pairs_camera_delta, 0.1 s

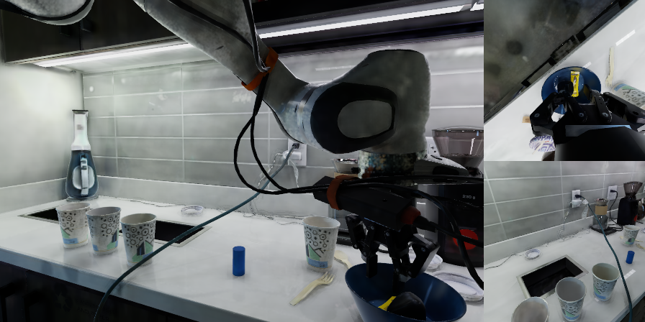R 234 191 444, 8 97 23, -50 -16 85, 39. Camera 327, 0 -99 -10

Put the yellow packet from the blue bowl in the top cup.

position x=-3 y=+10 z=+2 rotation rx=+0.0 ry=+0.0 rz=+0.1 grip=-1
